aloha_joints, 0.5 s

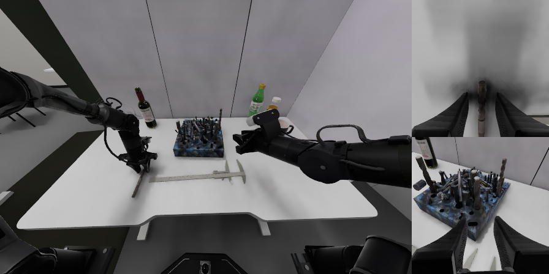R joints 32 78 -25 5 -20 -6, 311 -130 186, 78 44 -44, 50 -87 0, 32. L joints -9 114 -61 -2 53 -8, 286 260 14, -22 0 -98, 3 -100 -1, 32. Camera 17 -11 456, 73 0 -68, 0 -100 0
[-0.160, 1.998, -1.069, -0.032, 0.928, -0.146, 0.32, 0.550, 1.360, -0.438, 0.087, -0.357, -0.100, 0.32]

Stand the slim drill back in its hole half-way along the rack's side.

[-0.158, 1.965, -1.066, -0.037, 0.949, -0.139, 0.00, 0.550, 1.360, -0.438, 0.087, -0.357, -0.100, 0.32]
